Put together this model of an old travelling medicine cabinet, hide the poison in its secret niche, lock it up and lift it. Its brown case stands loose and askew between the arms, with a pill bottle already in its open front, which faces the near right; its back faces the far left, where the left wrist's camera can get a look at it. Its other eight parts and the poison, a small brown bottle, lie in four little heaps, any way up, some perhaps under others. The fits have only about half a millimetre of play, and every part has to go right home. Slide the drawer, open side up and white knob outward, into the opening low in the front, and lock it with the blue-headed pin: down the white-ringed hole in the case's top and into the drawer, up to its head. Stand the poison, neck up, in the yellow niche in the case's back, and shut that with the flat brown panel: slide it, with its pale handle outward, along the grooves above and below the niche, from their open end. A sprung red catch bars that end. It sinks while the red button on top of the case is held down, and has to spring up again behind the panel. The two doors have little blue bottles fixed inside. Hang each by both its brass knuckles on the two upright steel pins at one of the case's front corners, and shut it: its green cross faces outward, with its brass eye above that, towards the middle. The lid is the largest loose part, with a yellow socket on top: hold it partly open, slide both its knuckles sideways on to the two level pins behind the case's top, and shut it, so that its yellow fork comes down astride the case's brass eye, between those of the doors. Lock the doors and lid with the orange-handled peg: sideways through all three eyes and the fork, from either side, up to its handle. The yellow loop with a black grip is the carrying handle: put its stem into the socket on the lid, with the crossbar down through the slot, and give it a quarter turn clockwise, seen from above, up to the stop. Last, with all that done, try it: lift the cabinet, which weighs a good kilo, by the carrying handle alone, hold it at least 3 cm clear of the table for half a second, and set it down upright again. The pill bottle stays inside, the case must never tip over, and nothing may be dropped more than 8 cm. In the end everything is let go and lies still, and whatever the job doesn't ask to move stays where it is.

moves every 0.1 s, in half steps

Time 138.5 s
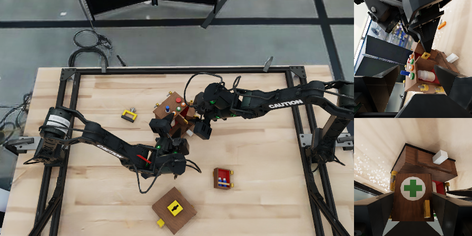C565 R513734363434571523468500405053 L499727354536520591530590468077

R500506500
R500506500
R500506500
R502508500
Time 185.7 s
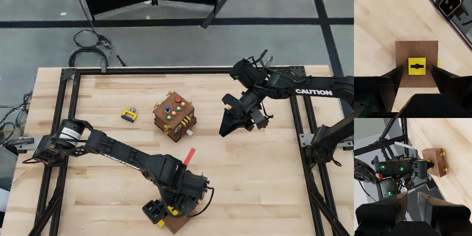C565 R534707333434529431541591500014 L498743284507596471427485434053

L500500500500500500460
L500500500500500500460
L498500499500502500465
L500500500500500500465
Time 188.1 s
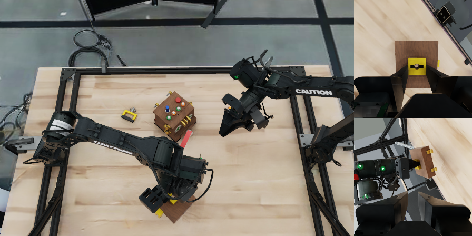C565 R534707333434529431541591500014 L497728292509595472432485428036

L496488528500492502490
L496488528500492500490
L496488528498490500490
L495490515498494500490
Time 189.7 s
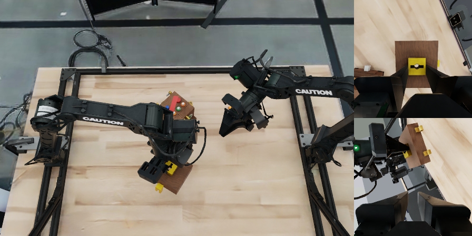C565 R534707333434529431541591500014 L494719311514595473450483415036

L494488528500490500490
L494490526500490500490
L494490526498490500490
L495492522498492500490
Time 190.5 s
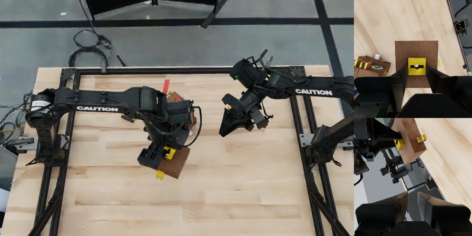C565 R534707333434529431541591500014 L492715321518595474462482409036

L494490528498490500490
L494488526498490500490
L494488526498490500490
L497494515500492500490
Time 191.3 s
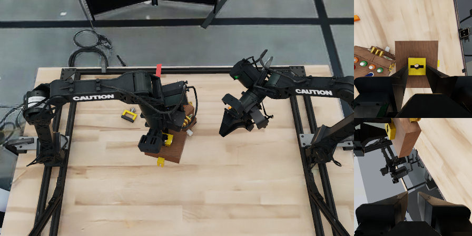C565 R534707333434529431541591500014 L491712331521595476475481405036

L494490526498488500490
L494490528498486500490
L496494519498490500490
L496492517500490498490
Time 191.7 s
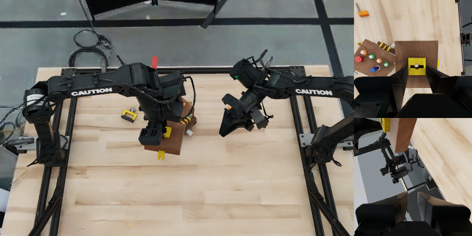C565 R534707333434529431541591500014 L490710336523594477483480403036

L495492522498488499490
L494490528498486500490
L497492530498486500490
L496492528498486500490
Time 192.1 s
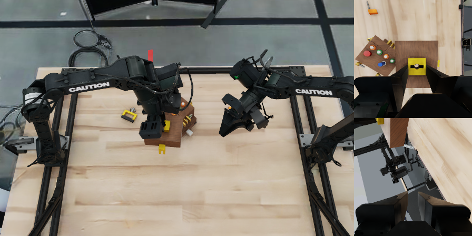C565 R534707333434529431541591500014 L489708341525594478492479403036

L496494519498490500490
L496494519498488499490
L495494524498486499490
L494494528498482499490
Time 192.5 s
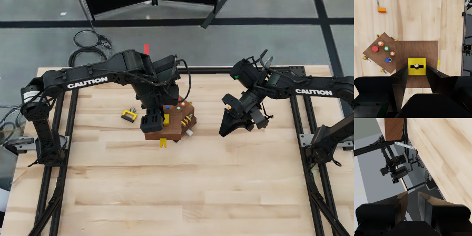C565 R534707333434529431541591500014 L489707346528594479501478402036

L495494530498482500490
L496496519498488500490
L498496519498486499490
L498498525498480499490
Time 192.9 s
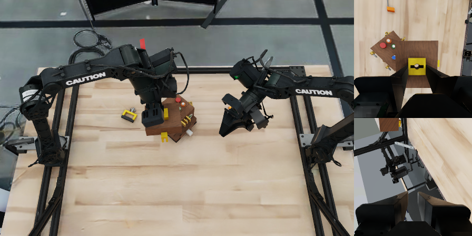C565 R534707333434529431541591500014 L488707350530594481511477403036

L497498530496476499490
L497496521496482499490
L499500521496480499490
L497502523496476499490
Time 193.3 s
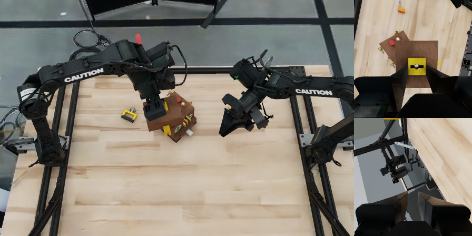C565 R534707333434529431541591500014 L487706355533593483526474407036

L497502523496476499490
L499506521496474499490
L500508518495472497490
L500508516495476497490
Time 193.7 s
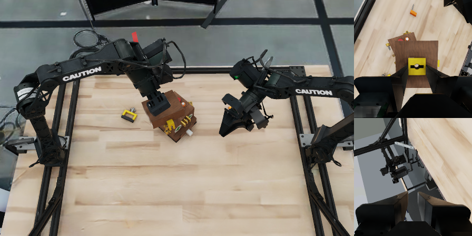C565 R534707333434529431541591500014 L487708359536592487543472414036

L499508513497478497490
L500510510497476497490
L500514508496476499490
L501512506496478499490
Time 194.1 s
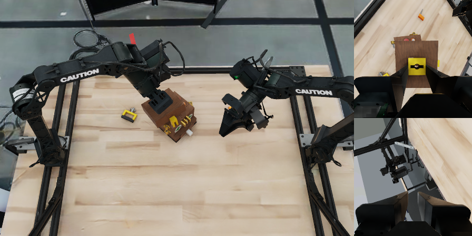C565 R534707333434529431541591500014 L487710361539592492555470422036

L501512504496482499490
L502510501495484497490
L502508501497486497490
L500510502498488499490
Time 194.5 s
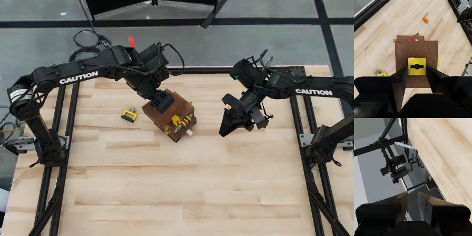C565 R534707333434529431541591500014 L487712362541591494563467429036

L500506502498492500490
L503502503500494500490
L505502505500496498490
L505504505498496499490
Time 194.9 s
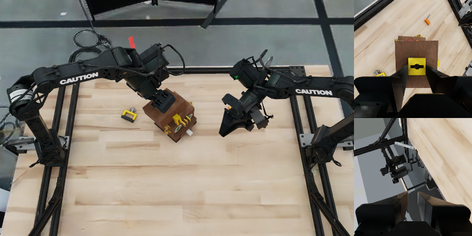C565 R534707333434529431541591500014 L488713362541591495565467432036

L507506504498494500490
L507504504
L507504504500496498490
L505504505500496498490
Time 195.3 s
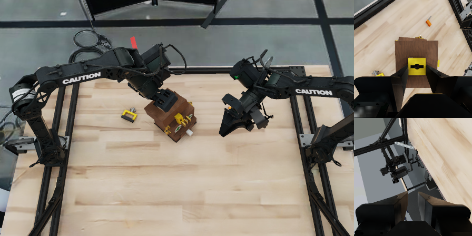C565 R534707333434529431541591500014 L489714363542591496567466434036

L507504504498494499490
L505502503
hold
hold
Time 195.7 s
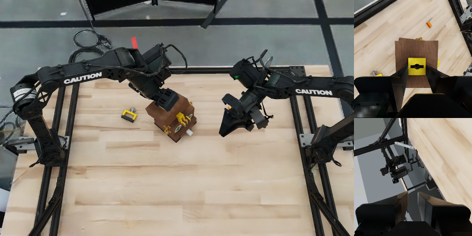C565 R534707333434529431541591500014 L490715364542591496569465437036

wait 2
L502500501
L503500505
L505498505
L503500503
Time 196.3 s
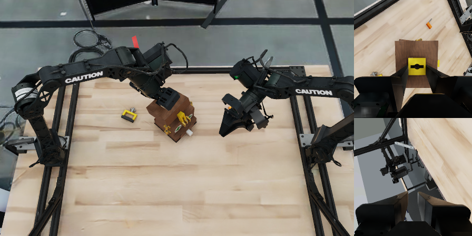C565 R534707333434529431541591500014 L491714364542591496569465437036

L502500501
L502500501
L503498503
L503498503
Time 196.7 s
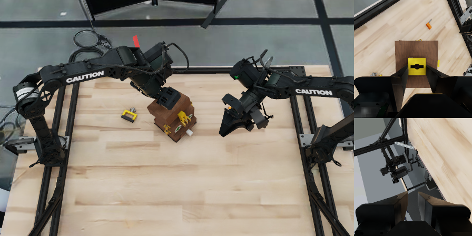C565 R534707333434529431541591500014 L491714365542591496569465437036

L503500503
hold
L503500503
L503500505
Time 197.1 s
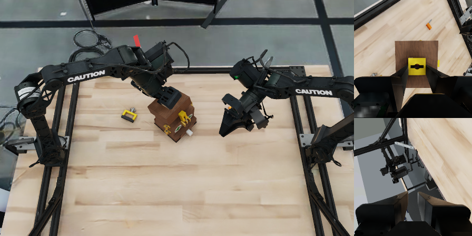C565 R534707333434529431541591500014 L492715365542591496569465437036

L503500505
L505498505
L505500505
L506500507
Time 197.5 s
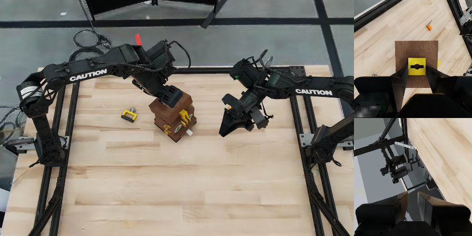C565 R534707333434529431541591500014 L493715366542591496569465437036

L503498503
L501498504
L503500503
L503500503
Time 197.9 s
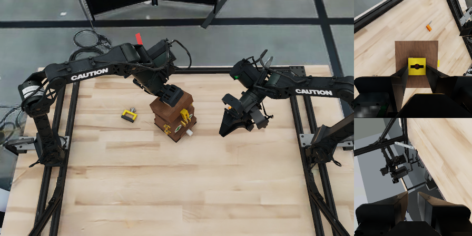C565 R534707333434529431541591500014 L494715367542591496569465437036

L503500503
L502500501
hold
hold
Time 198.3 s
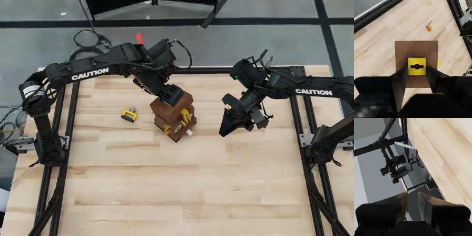C565 R534707333434529431541591500014 L494715367542591496569465437036

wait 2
L502502500505500505490
L504502499508500508490
L505504497508500508490
L503504497508500508490
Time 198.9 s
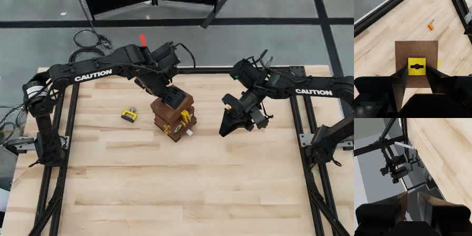C565 R534707333434529431541591500014 L494715367537593500570472435036

L503504497511500510490
L505504497508500508490
L503506497508498508490
L503506497509498510490
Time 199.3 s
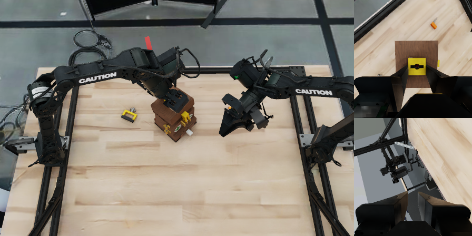C565 R534707333434529431541591500014 L495716366531595505571480433036

L503504497508498508490
L504504499508498508490
L504506499509500510490
L503506497508500508490
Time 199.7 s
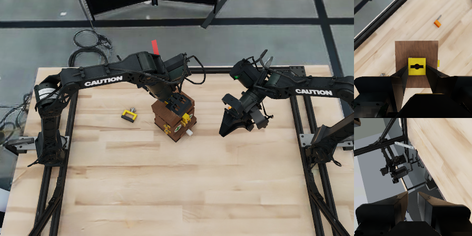C565 R534707333434529431541591500014 L496717365525596511572489432036

L503504497508498508490
L503504497508498508490
L503504497508500508490
L502504500508500506490
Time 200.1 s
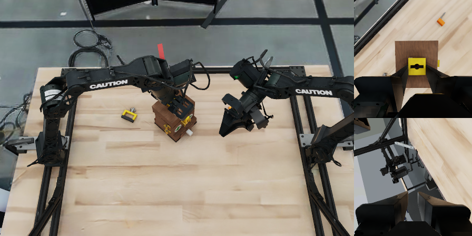C565 R534707333434529431541591500014 L496718365520597516573497432036

L502504500505500505490
hold
L500502500503498503490
hold
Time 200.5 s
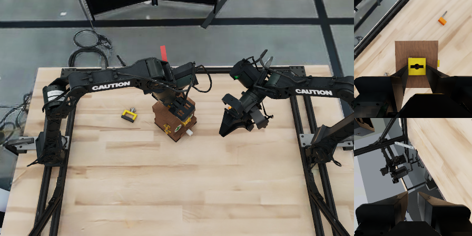C565 R534707333434529431541591500014 L497719365518597519573500431036

hold
hold
hold
hold
R508494500501506494540 L500500500500500500514
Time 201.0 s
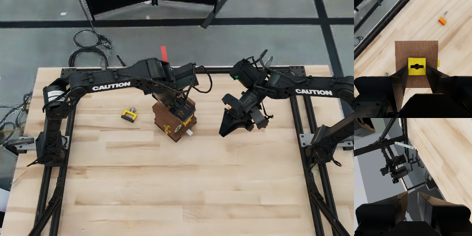C565 R534707332434530431541591500020 L497719364517597519573500432036

R516486498500510490540 L500500500500500500507
R518486500497512488532 L500500500500500500505
R529480501496520482513 L497486497
R539470499495526479500 L494472491
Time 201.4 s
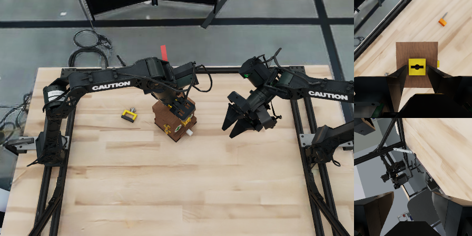C565 R539703332430535438550587494058 L497717365517597520573501432043

R529478499496520484500 L494474493
R513492501498510492500 L497484495
R506498501 L498492499
R506496501499504496500 L498490499
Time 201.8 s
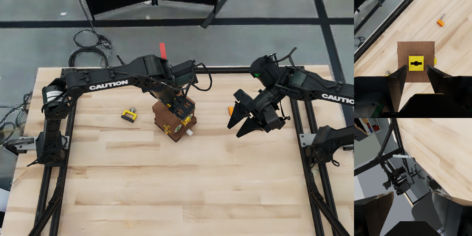C565 R542700332428539442554583489058 L496714364518597519573500432043

R506496501 L497490497
R504496501499504496500 L497490497
R504496501 L497490497
R504494501500504498500 L498490499
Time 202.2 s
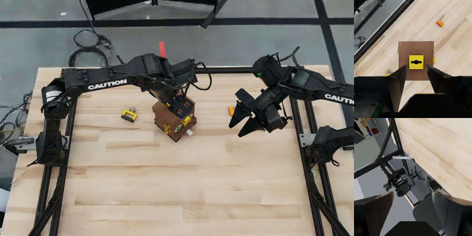C565 R543700332428540444556582487058 L496712363517597519573500432043

R506496501499504496500 L498488499
R506496501499504496500 L498490499
R506496499499504496500 L498492499
R504496499 L499494496
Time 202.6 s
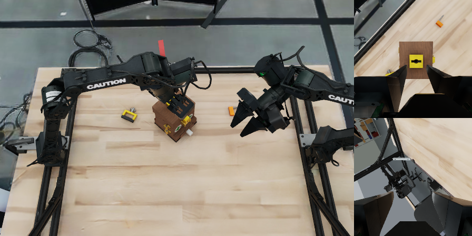C565 R544699332427541445557581485058 L495711363518597519573500432043

R500498502 L500496498
hold
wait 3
R499504502500502498500
R494514512495508489500
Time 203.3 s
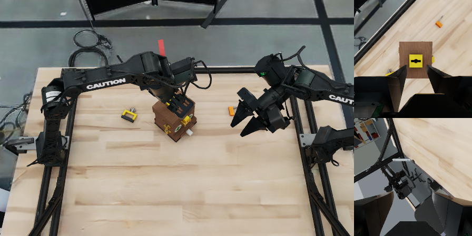C565 R544699333427542446558580484058 L495710363518596519573500432043

R489526525493518477500
R484538537488526466500
R484550547486534458500
R487560557484542450500
